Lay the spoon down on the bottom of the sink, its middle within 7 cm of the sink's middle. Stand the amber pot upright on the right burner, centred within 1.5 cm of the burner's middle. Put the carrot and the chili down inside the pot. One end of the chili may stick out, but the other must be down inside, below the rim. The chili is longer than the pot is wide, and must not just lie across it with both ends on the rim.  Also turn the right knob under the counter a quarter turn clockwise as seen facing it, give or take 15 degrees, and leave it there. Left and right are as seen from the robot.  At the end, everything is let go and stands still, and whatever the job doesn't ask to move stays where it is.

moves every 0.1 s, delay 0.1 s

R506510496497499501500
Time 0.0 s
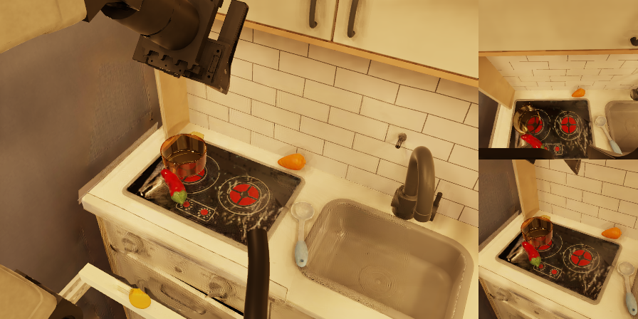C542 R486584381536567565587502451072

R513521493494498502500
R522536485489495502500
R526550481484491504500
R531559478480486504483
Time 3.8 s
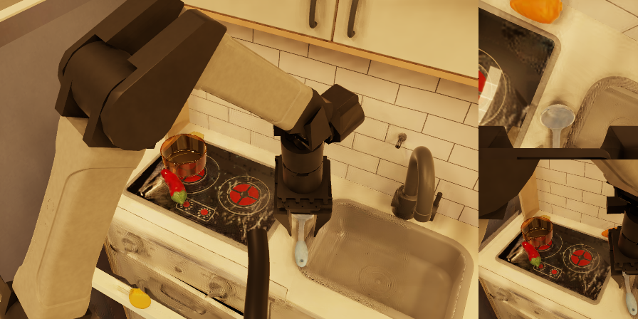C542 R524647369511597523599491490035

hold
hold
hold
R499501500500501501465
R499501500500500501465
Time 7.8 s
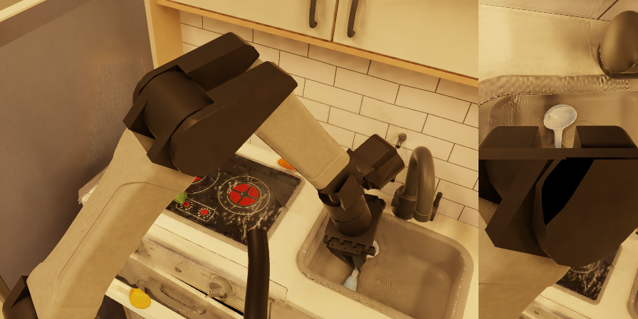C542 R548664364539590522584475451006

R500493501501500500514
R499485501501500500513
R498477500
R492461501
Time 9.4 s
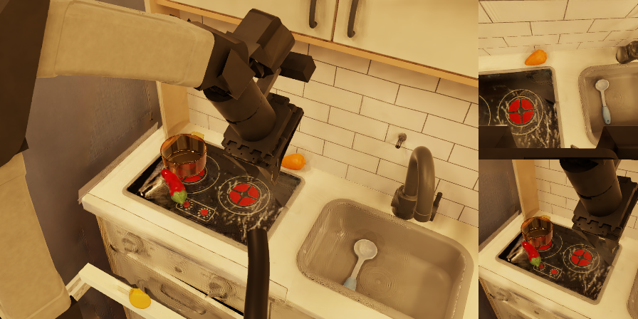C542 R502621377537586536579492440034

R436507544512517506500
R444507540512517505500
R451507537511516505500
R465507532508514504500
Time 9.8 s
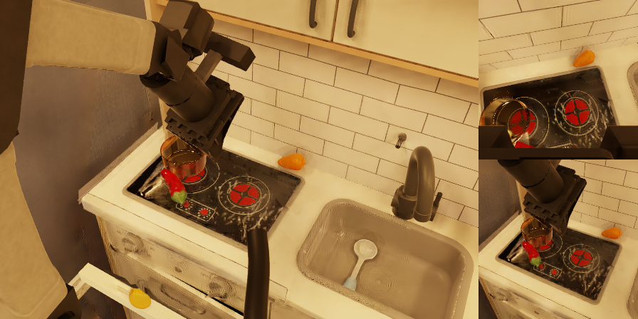C542 R484623391537583542575501434034

R476507530507512504500
R493509521505510502500
R505509516504509501500
R507502511504506500500
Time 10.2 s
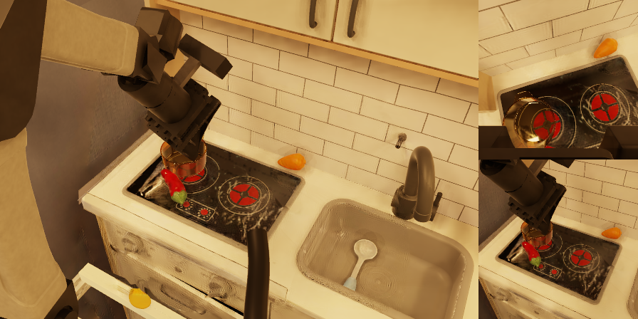C542 R477630398539582541568505427034

R505497508503504501500
R502493507503503501500
R502493507503503501500
R502493507503502500500
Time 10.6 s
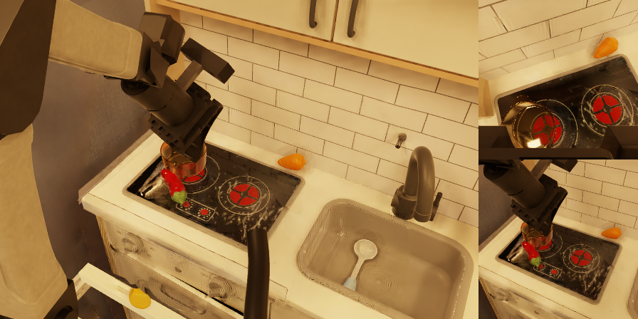C542 R477631399539582541567505426034

R502493506503502500500
R502493506503502500500
R502493506
R502493505
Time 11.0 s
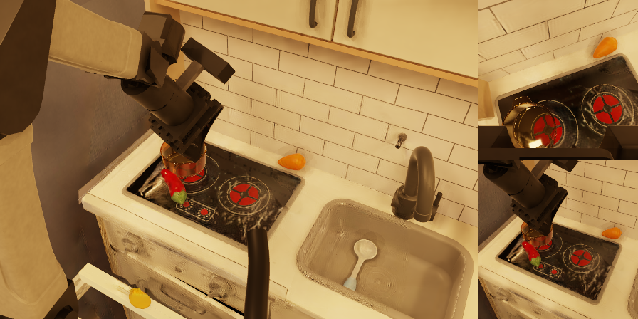C542 R477631399539582542566506425034

R502495504
R501498501
hold
hold
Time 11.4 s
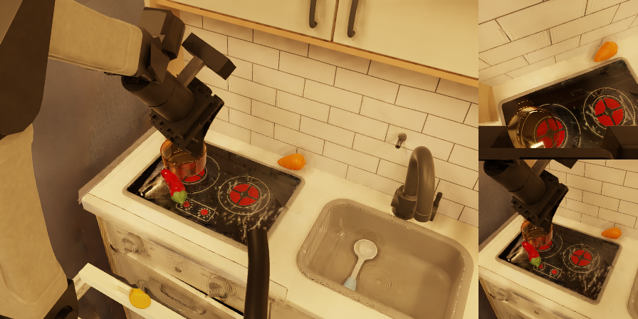C542 R478630400540581542565507425034

hold
R502511497499500501500
R504522495497501501500
R505531496497500501500
R502539494495500502500
R499539492494499502500
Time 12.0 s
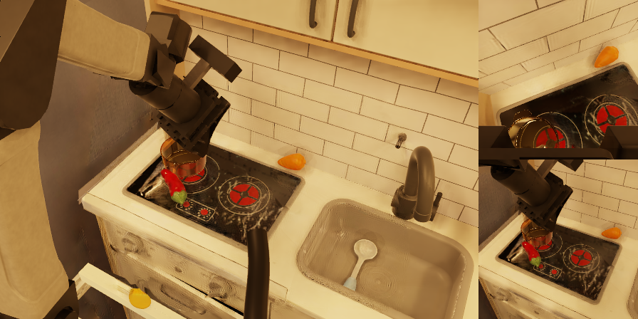C542 R480632403541580544564509424034

R498537490494498502500
R496527494496498502500
R496519498497497501500
R494514498497497501500
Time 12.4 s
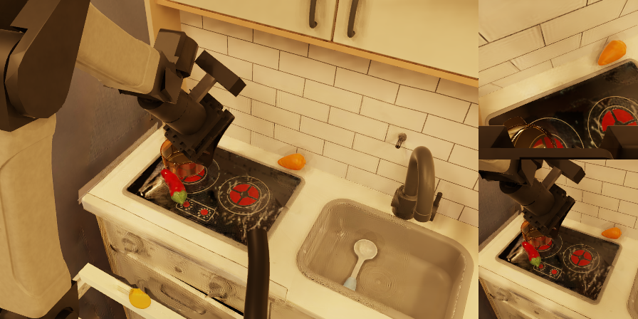C542 R482639404542580543563509423034

R494512496497497501500
R494509496498497501500
R495508496498497501500
R495508495498497501500
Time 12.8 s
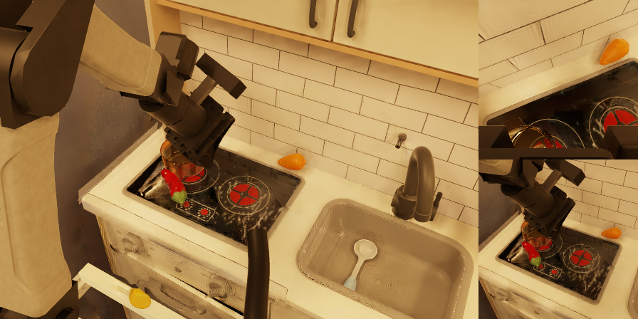C542 R482640405542580543563509423034

R494509495497497501500
R494509494497497501500
R495508494497498501500
R496507494
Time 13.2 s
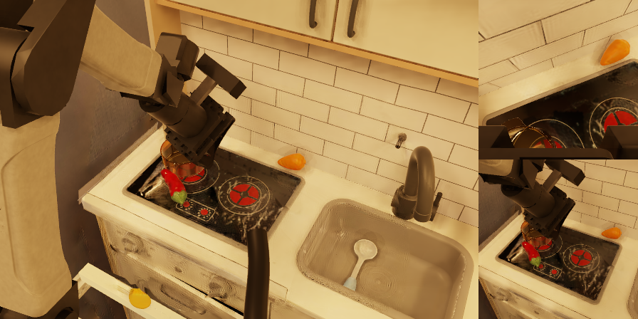C542 R482641405541580543564508424034

R497505497
R497503498
R498501499
hold
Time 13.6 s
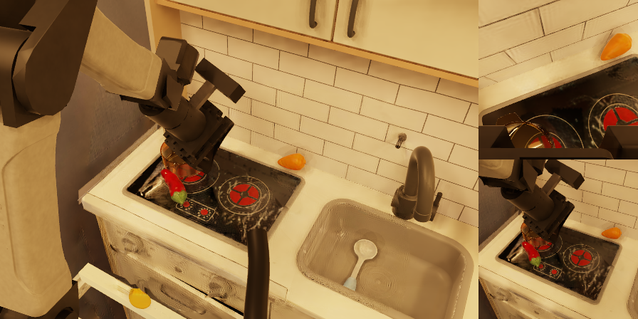C542 R481642403540581542565507424034

hold
hold
R499499500500500500467
R499499500500500500467
R499499500500500500480
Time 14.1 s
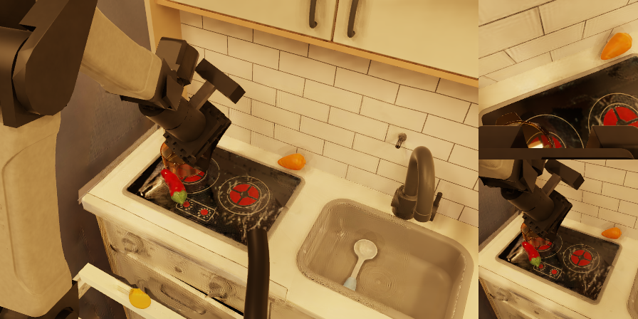C542 R481642403540581542565507424003

hold
hold
hold
R504491509501500500497
R508483518502500500497
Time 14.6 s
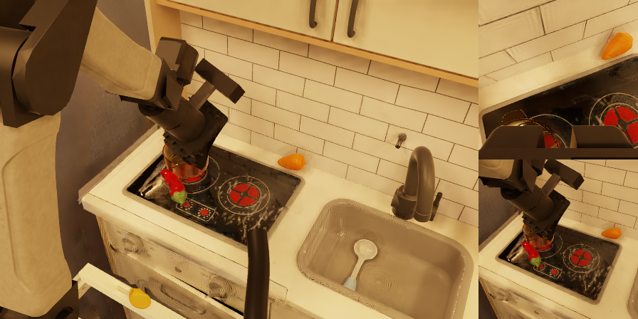C542 R481642403540582542565507424003

R515477520503503499497
R521473521505507498497
R528472499505518499497
R535473477504529499497
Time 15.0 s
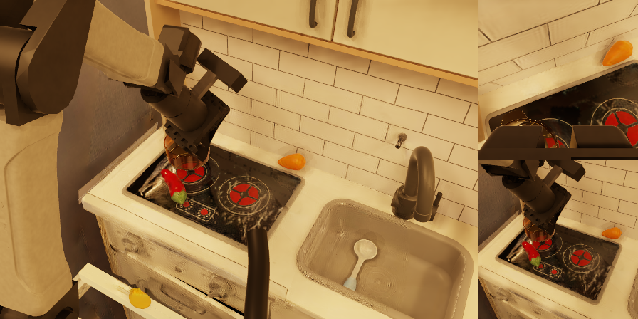C542 R482639405540583540564506423003

R543468466506543498497
R548458468510552495497
R543468469509557494497
R539480472508558494497
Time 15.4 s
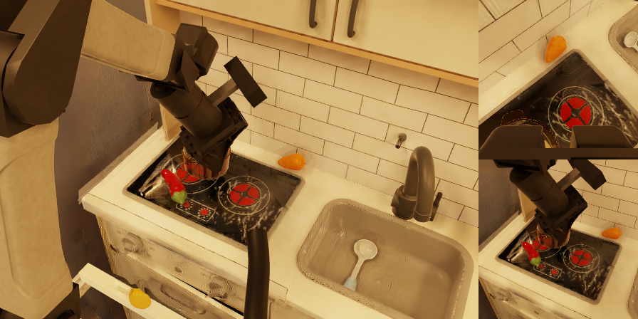C542 R490635389550585513525501403003

R534487483510554493497
R531494490511548492497
R524508495509536492497
R518518497507525494497
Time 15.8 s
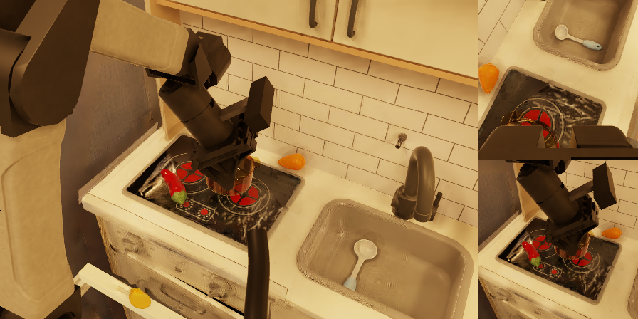C542 R495635381554584492484501401003

R514517500505515495497
R511516499503510496497
R510510497502507497497
R510504498502505497497
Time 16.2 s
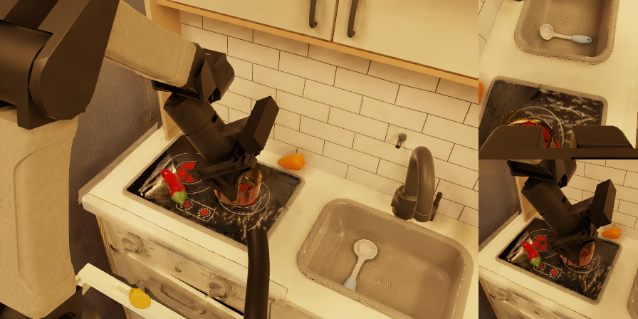C542 R496641381554583488471505405003

R510500498501504497497
R510499499501504497497
R510499499501504497497
R510499499501504497497
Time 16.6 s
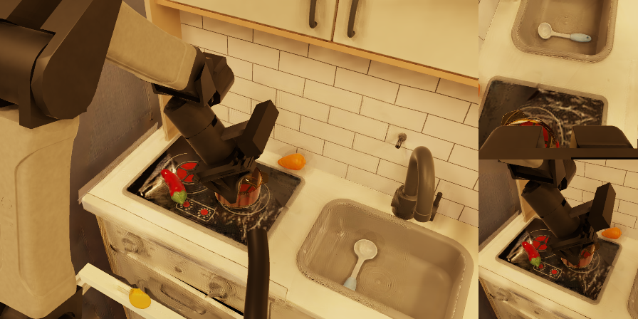C542 R496642381554583488470506405003

R509499499501503497497
R506499500
R503499501
hold
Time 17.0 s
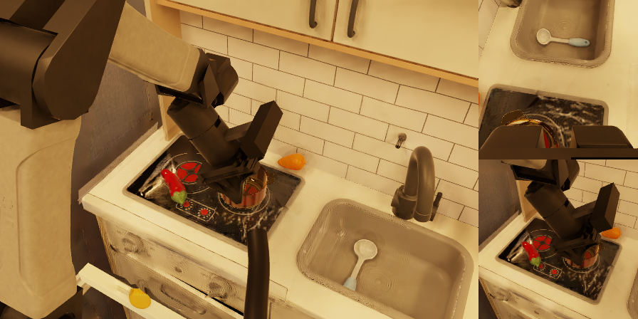C542 R498641381556582487467507406003

hold
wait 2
R500503501
R500505501
R501502502500500500537
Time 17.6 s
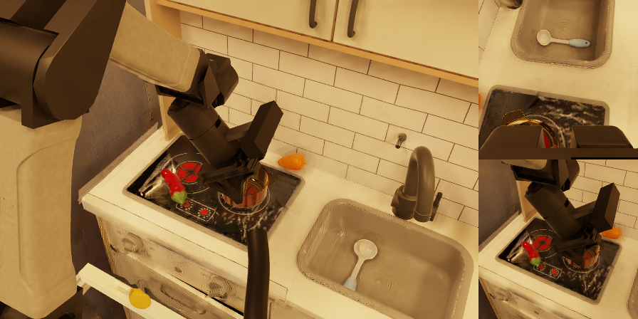C542 R499642382557581487467508406003

R500498501501500500537
R501494504502500500530
R502491505503500499509
R502483506
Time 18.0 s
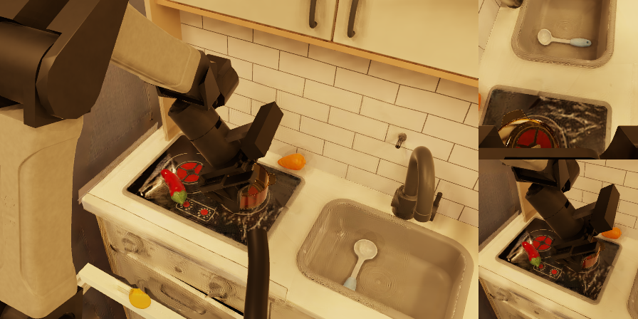C542 R499642381557581487467508406042

R502474506503500499500
R503464504503492497500
R505455505504485494500
R509456509504470491507
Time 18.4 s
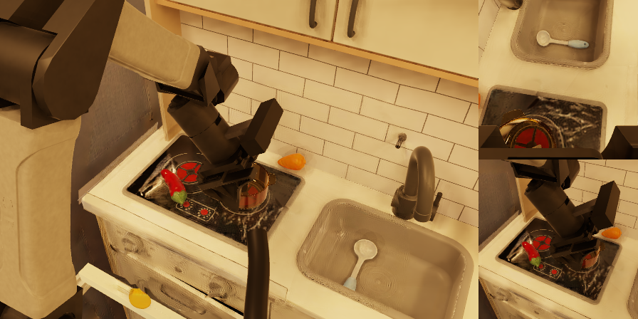C542 R499637382558581490471510405040

R510468507501458488507
R510484502494450487513
R508494499488445487508
R508503505487442487511
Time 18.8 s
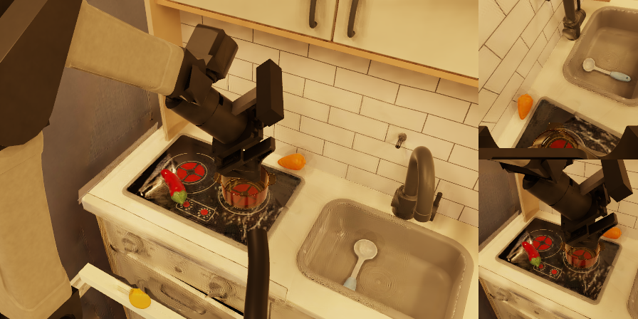C542 R507628388569568522511520403055

R508508512487440487506
R510506523489439485508
R513503533492438484500
R511509537493445486500
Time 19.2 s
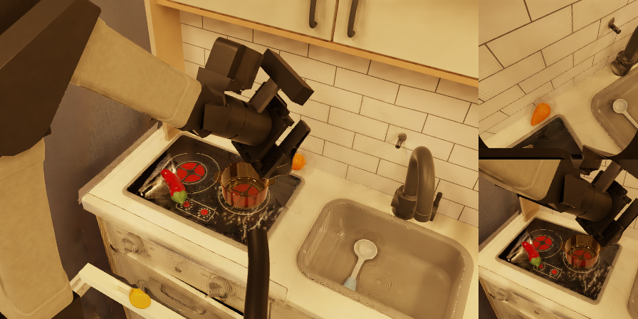C542 R516629393561560552560508420063

R511507543496453488500
R506502540499467492500
R502501531500478495500
R499498520500487497500
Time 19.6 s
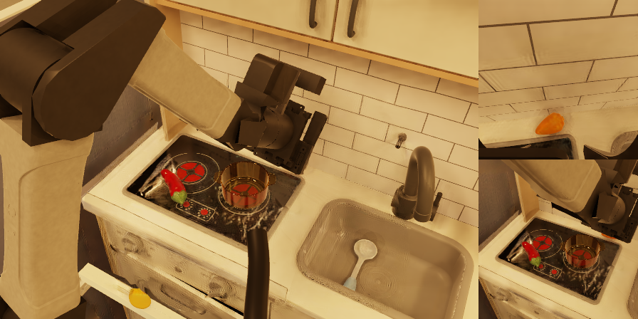C542 R520635401544561566583500445063

R498495513501491498500
R499491511502494498500
R499491510502495499500
R499490510502495499500
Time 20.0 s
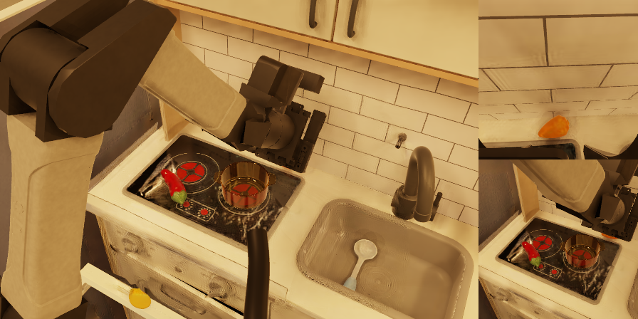C542 R520636402542561567585500447063

R499491510502495499500
R499493508502496499500
R498497504
R498500501
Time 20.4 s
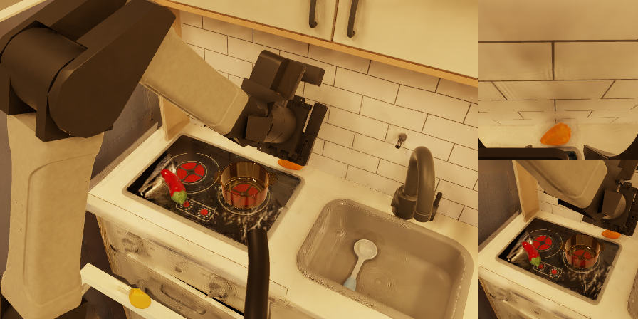C542 R520634405540559570587500450063

hold
hold
hold
R501506505
R502513510
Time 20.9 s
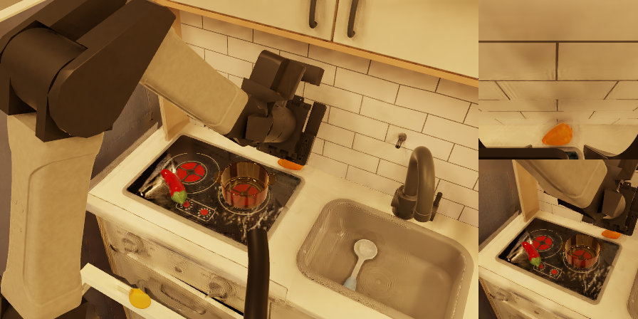C542 R520634405539559570587500451063

R505521513
R505525514
R504523513
R504520512
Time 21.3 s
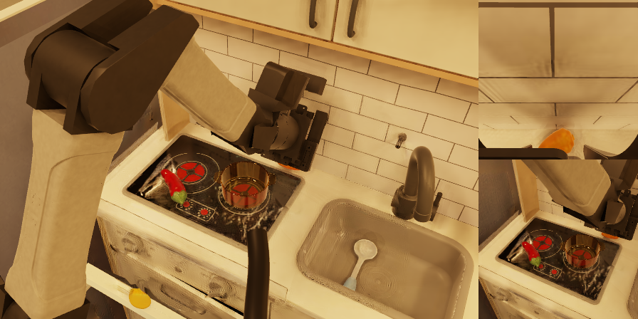C542 R522641408539560570587500451063

R504515509
R504511507
R502506504
R501502503
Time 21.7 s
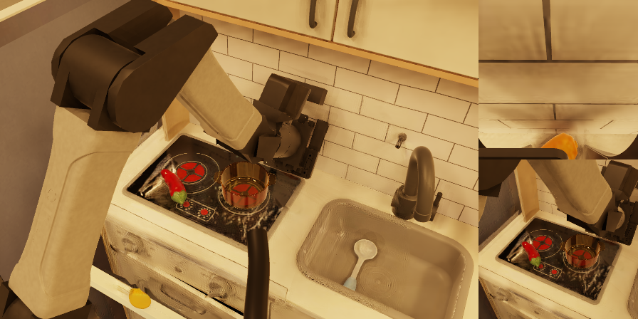C542 R523647410539560570587500452063

R501500503
R501499503
R500500503
R500500503
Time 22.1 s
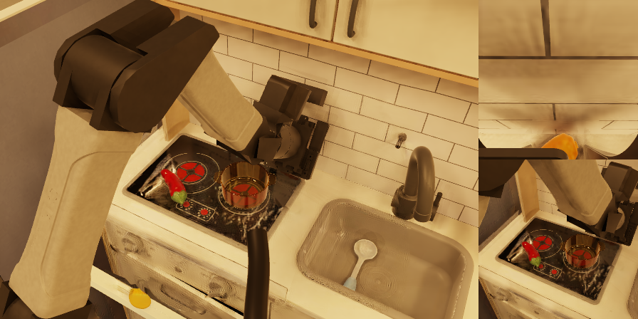C542 R523647410539560570587500452063

R500500502
hold
hold
hold
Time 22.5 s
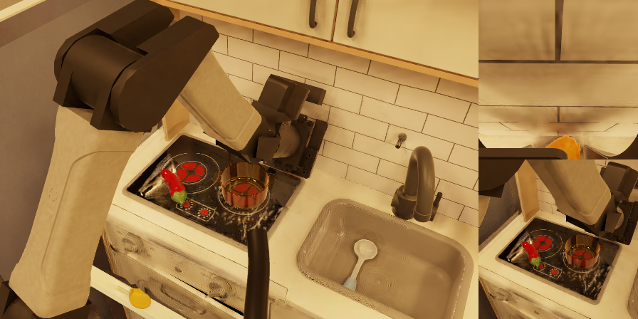C542 R523647411539559571588500452063

hold
hold
hold
R500500500500500500460
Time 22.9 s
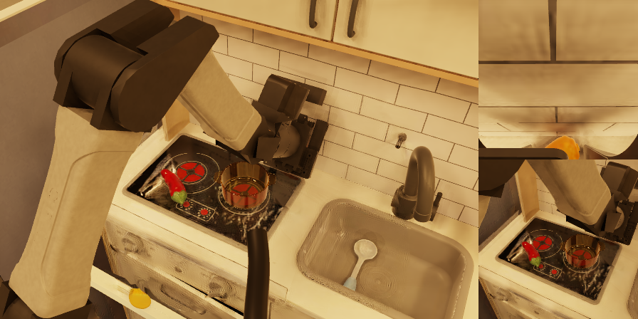C542 R523647411539559570587500451063

R500500500500500500460
R500500500500500500460
R499501499500500500460
R499501499500500500460
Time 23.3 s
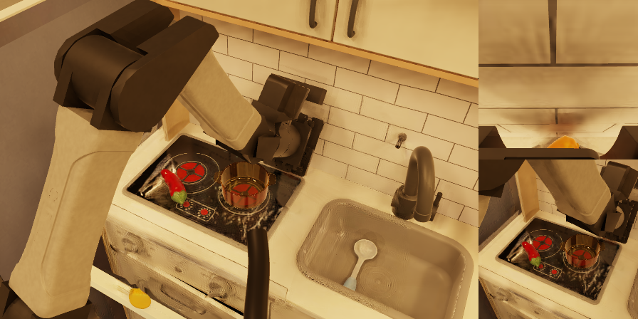C542 R523647411540559570587500451042

R499501499499500500460
R496495492
R494488486499500501490
R492474474498500502490
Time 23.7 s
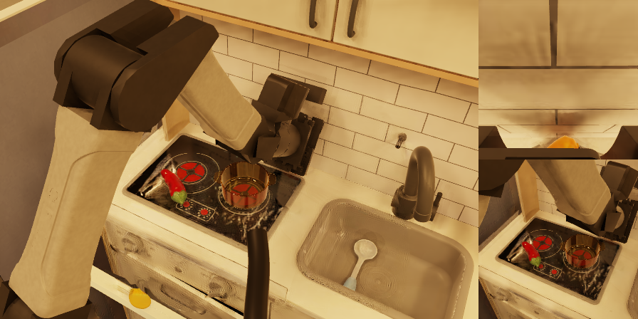C542 R523646411540559570587500451042

R492459463497501502490
R490450456497501502490
R490449453496501501490
R479463460495499502490
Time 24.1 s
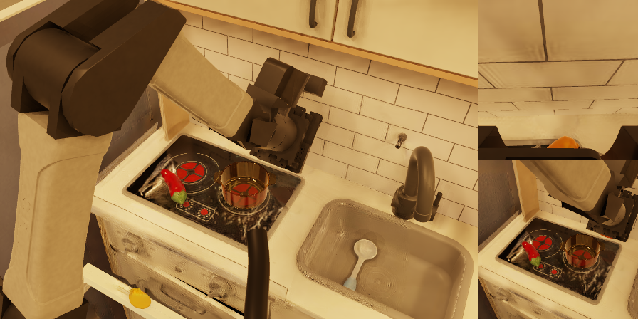C542 R520637401538565565586501449042

R469478469494498503490
R461489479490499505490
R455493487487500506490
R462502496488501506490
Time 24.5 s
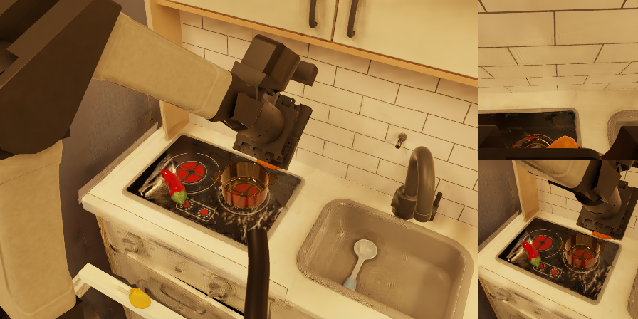C542 R507631391531577556587501450042

R476506503490503504490
R495506506496504501490
R502513505498504500490
R503511500
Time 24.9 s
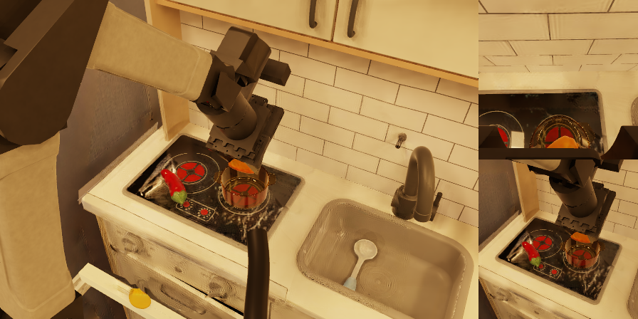C542 R501633393529582550586500449042

R502505498
hold
hold
hold
